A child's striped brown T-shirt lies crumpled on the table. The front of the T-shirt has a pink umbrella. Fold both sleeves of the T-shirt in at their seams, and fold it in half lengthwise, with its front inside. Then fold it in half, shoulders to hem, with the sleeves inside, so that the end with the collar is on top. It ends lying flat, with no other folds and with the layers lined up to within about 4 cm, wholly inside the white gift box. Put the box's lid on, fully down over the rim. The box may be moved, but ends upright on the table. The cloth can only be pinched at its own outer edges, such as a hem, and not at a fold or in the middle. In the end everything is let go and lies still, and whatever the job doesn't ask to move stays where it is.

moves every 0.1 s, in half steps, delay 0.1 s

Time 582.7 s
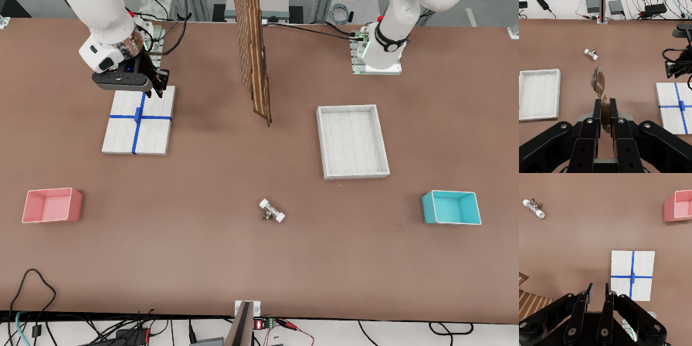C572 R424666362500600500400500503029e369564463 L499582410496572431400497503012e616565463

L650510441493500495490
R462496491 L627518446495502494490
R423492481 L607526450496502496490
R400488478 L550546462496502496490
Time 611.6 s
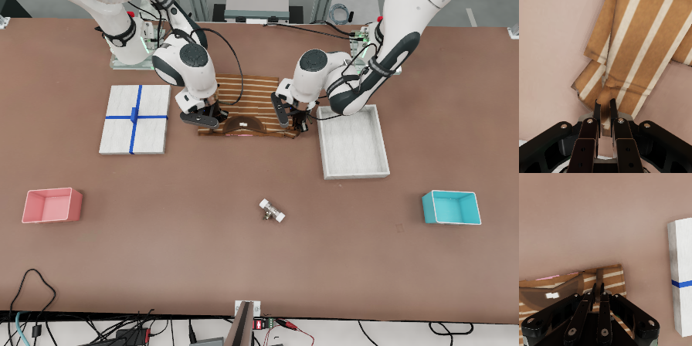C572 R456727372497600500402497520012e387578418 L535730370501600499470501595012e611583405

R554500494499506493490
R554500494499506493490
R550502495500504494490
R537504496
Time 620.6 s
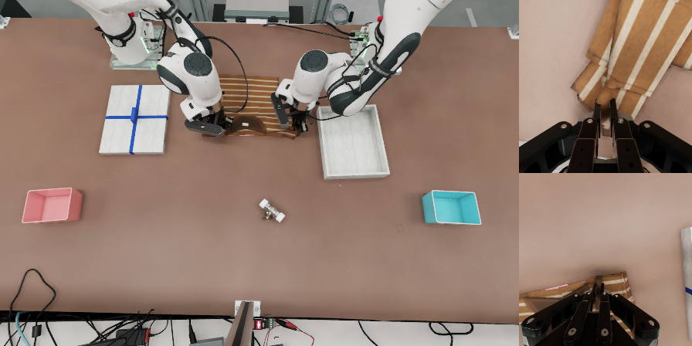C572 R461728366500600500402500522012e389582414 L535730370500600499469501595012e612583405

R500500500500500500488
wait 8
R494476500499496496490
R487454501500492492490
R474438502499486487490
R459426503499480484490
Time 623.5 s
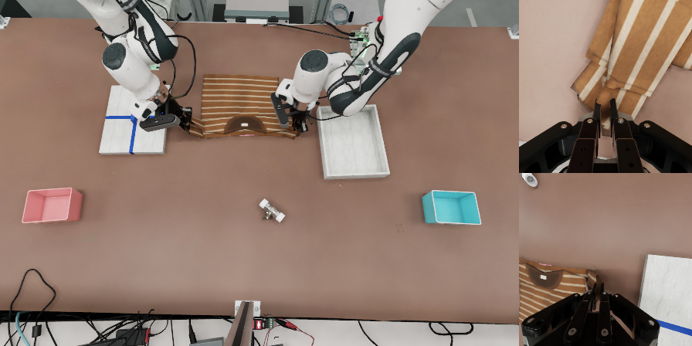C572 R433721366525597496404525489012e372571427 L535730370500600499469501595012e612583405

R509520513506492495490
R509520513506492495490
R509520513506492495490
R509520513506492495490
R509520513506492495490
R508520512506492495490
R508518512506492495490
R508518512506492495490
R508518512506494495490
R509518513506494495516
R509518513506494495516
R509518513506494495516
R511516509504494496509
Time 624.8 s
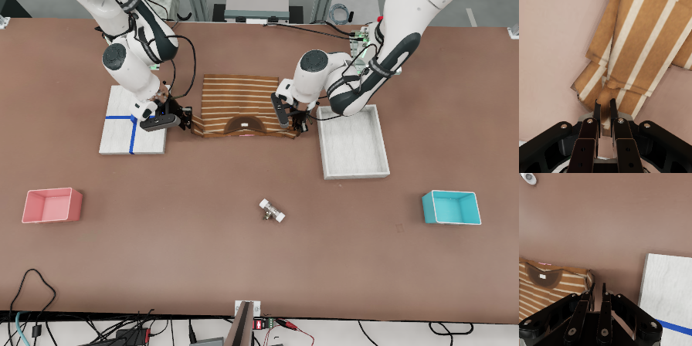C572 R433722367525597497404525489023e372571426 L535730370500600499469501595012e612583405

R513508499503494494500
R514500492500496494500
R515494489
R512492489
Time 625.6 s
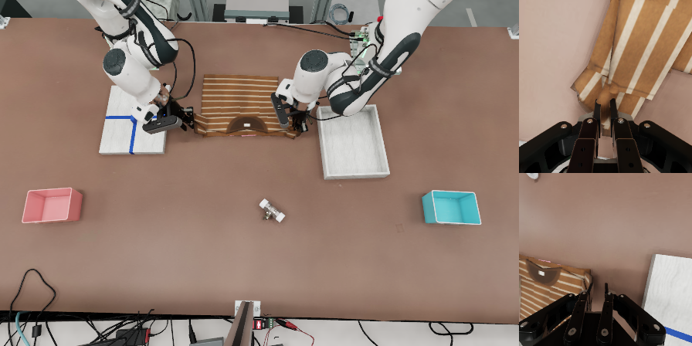C572 R434724367528596499405528487027e370572423 L535730370500600499469501595012e612583405

R498500504
R490476504
R483452505
R481434504497486508500
R476424500494476517500
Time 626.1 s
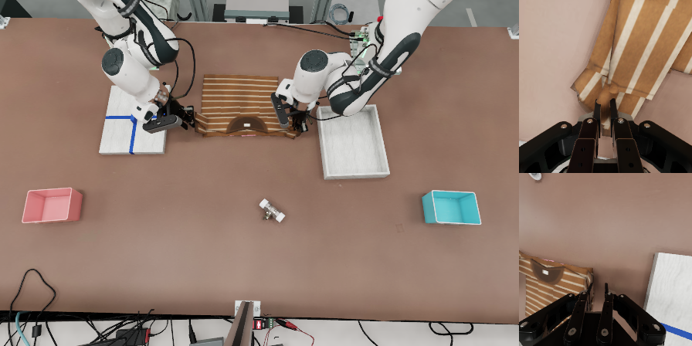C572 R435722367531595500406530487027e370571425 L535730370500600499469501595012e612583405

R486428499488456528500
R497434503486438535500
R506450500481424539500
R511462500483420538500
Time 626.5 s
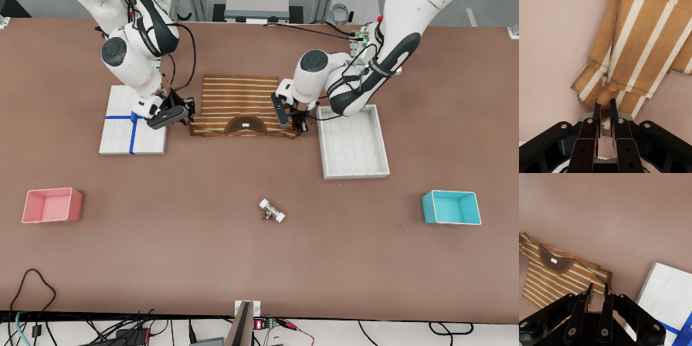C572 R437713368522598503409521463027e373568434 L535730370500600499469501595012e612583405

R513486499485420531500
R510504499486418526500
R506526497491416519500
R504542496495416513500
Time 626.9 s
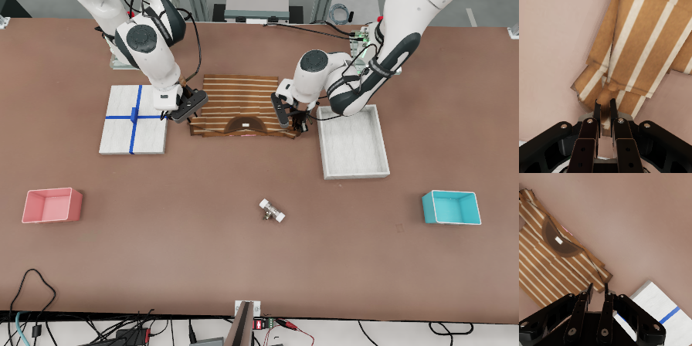C572 R440710369507600500431505428027e375568435 L535730370500600499469501595012e612583405

R503546494498426510500
R500546492500434508500
R500534489500452506500
R500524489498464507500
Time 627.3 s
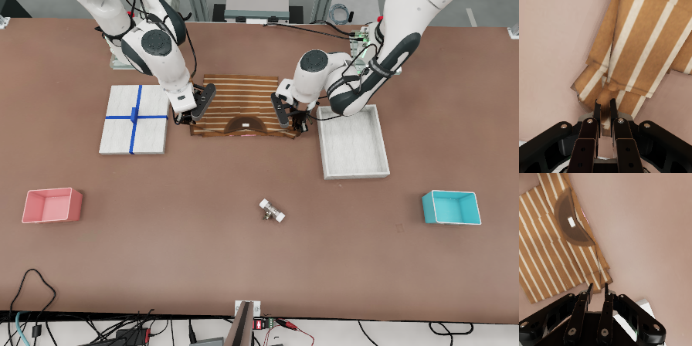C572 R442715370503600501462502408027e373570427 L535730370500600499469501595012e612583405

R496514487497478506500
R491508487495488507500
R488504487495494507500
R485502487495496507500
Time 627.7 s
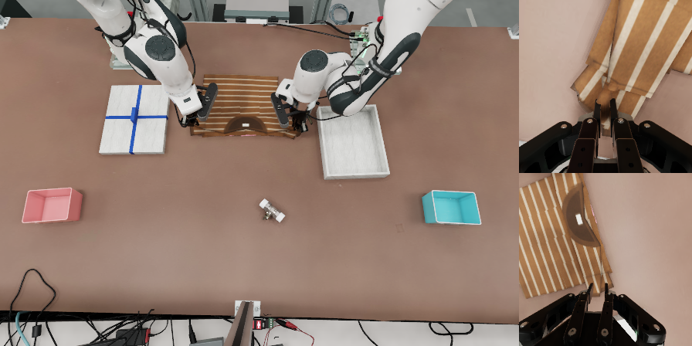C572 R443717370503600502471503404027e372572423 L535730370500600499469501595012e612583405

R485502487495496507500
R485502487495496507500
R488502490495496507500
R493502493
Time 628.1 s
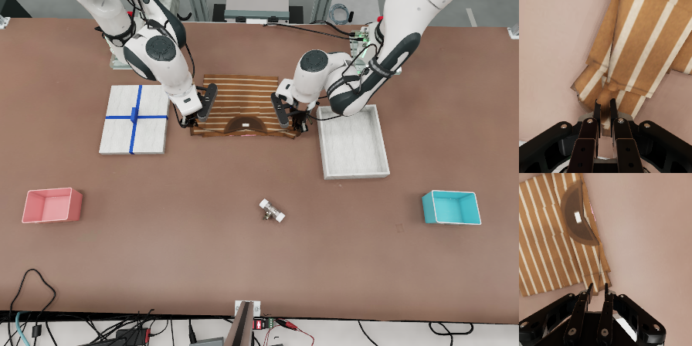C572 R442718369502600501473502404027e373572423 L535730370500600499469501595012e612583405

hold
hold
hold
hold
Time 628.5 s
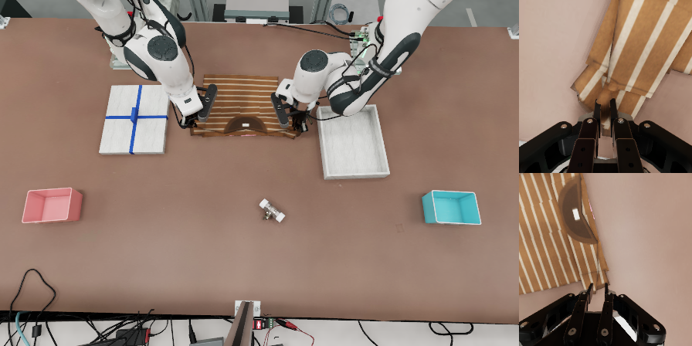C572 R441718368500600500475500403027e373572423 L535730370500600499469501595012e612583405

hold
hold
hold
R494520514501508499500
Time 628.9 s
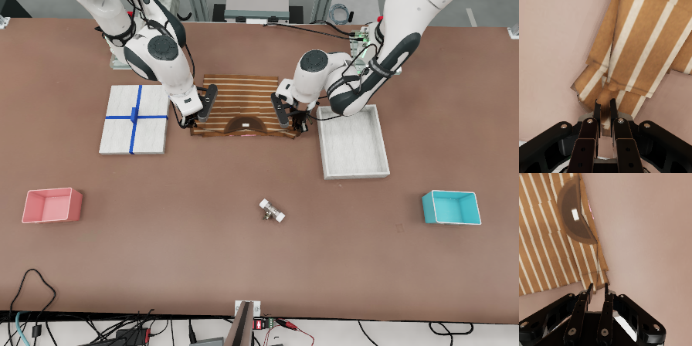C572 R441718368500600500474500404027e373573423 L535730370500600499469501595012e612583405

R485540525501514499500
R482556530501516499500
R485566533500514497500
R492560527499510496500
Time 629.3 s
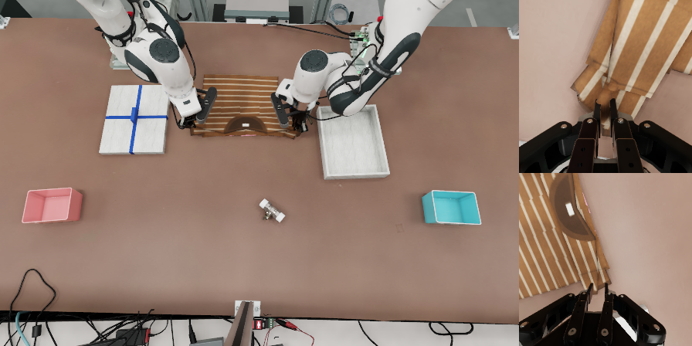C572 R439722370498600500468500405027e373574421 L535730370500600499469501595012e612583405

R499552520500506494500
R502534511
R504522507
R504510504
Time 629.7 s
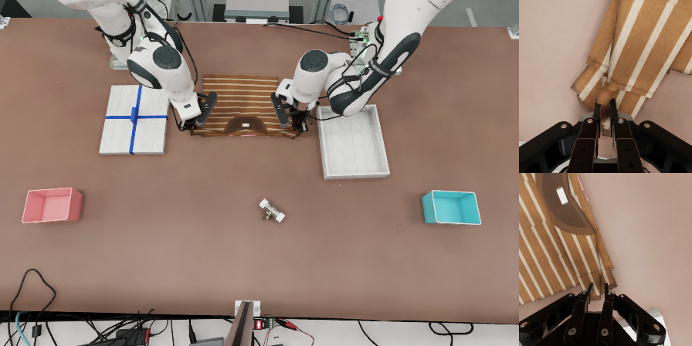C572 R438730373498600501464500407027e374577416 L535730370500600499469501595012e612583405

R506502500
R506498500
R506498500
R506498500
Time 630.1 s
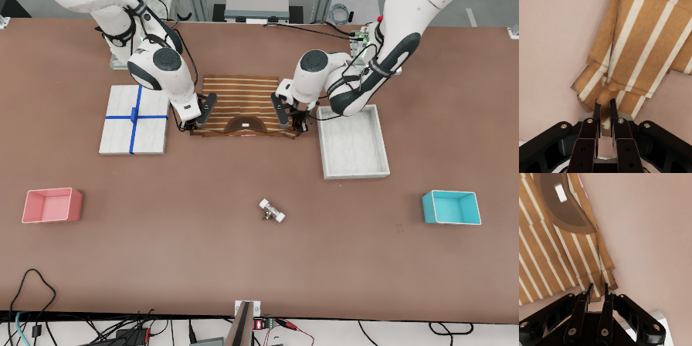C572 R438731373498600501464501407027e374577415 L535730370500600499469501595012e612583405

R506498500
hold
hold
R497500506
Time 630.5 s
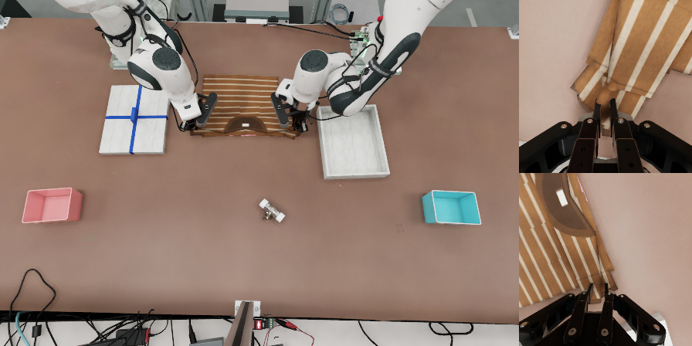C572 R439730372500600501464501407027e374577415 L535730370500600499469501595012e612583405

R496500504
R496500504
R496498501
R497498500
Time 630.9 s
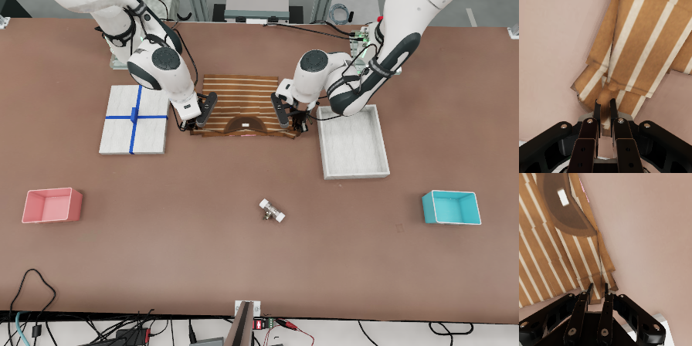C572 R439731373501600501464501407027e374577415 L535730370500600499469501595012e612583405

R496496498
R496496498
R496496498
R496496498499500501472
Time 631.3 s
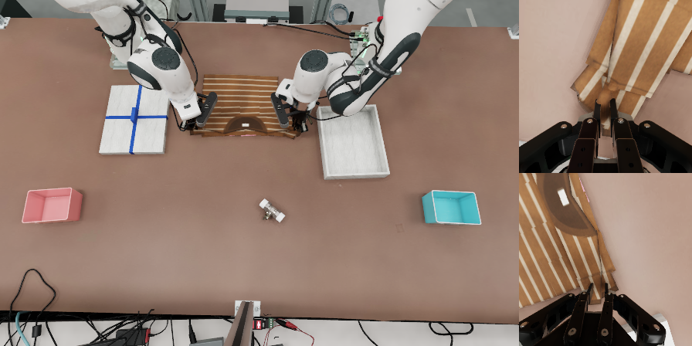C572 R439731373501600501464501407027e374577415 L535730370500600499469501595012e612583405

R496496498499500501472
R497496500499500501473
R497498500499500501487
R499498501499500501488
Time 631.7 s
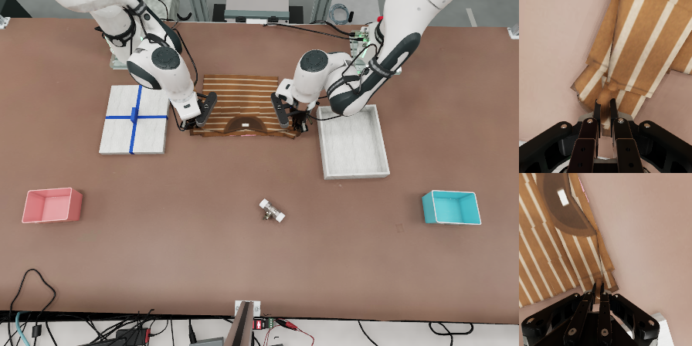C572 R439731373500600500464500407012e374577415 L535730370500600499469501595012e612583405

R500500500500500500488
hold
hold
hold
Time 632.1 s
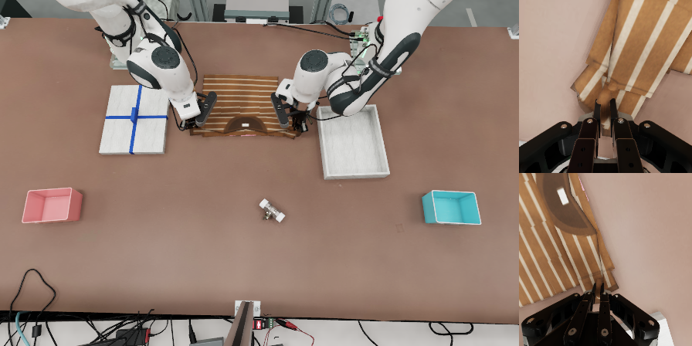C572 R439731373500600500464500407012e374577416 L535730370500600499469501595012e612583405

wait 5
R500466492 L499468493
R501432483 L499436484
R500404465 L498408466
R492388447500496503490 L506388448
R489396423500494503490 L513390428496498496490
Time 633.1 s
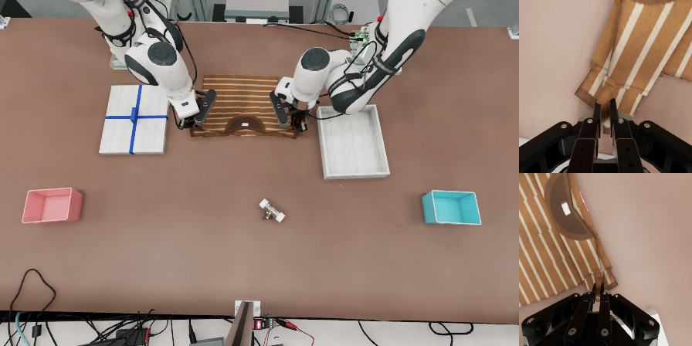C572 R440723370502600500463500407012e373574420 L533725368498600501468499595012e614581406

R489412409503494503490 L513402417497498494490
R495448398506494500490 L511436411497498494490
R503478391509494498490 L505464408
R507520393510492496490 L501504412503498497490
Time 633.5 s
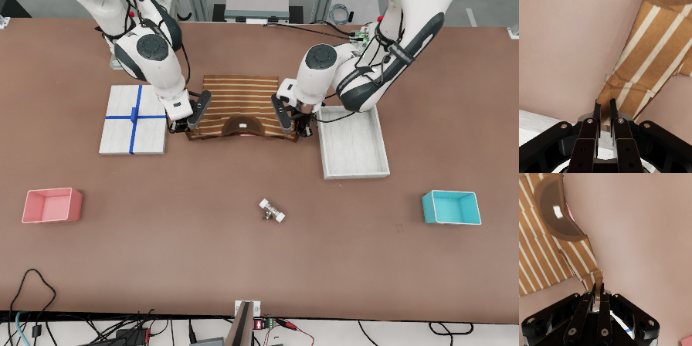C572 R437710357498600495465495406012e373571426 L534713355499600497467502594012e616579409

R508556394512492495490 L495538415504498499490
R513588409513492496490 L490568425507500499490
R517604421514492495490 L487586433507502499490
R518606437513494496490 L487590444504502499490
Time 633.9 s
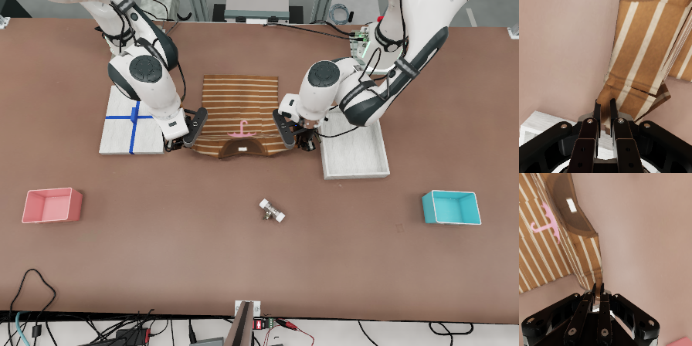C572 R435713342499600495467495406012e371577415 L535716343500600497464503593012e616583403

R518598445510494496490 L488586449
R516580455507496499490 L487566460
R516564464506498497490 L487548466
R514546474 L494534481
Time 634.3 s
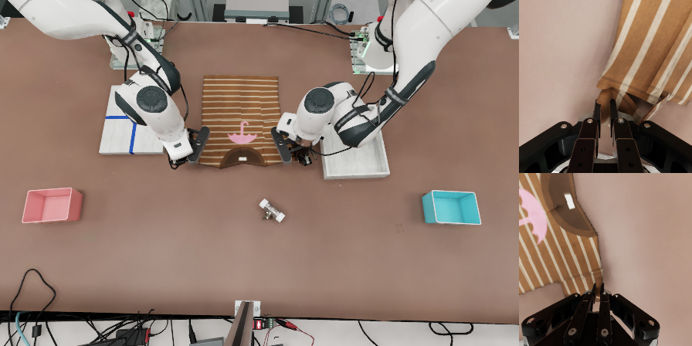C572 R436726336499600499469499405012e371586403 L534727337499600499464500593012e614592394

R512534481 L493524487
R510524485 L494510484
R508518488 L494500484
R507516490 L495496483
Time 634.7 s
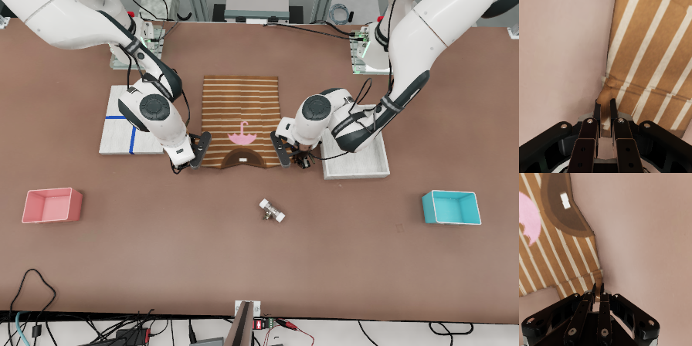C572 R437729334500600499469499405012e371589400 L534732337500600501464499593012e613595392

R507518490 L495496486
R506518492 L495498486
R506518492 L496498490
R505514493 L498500491
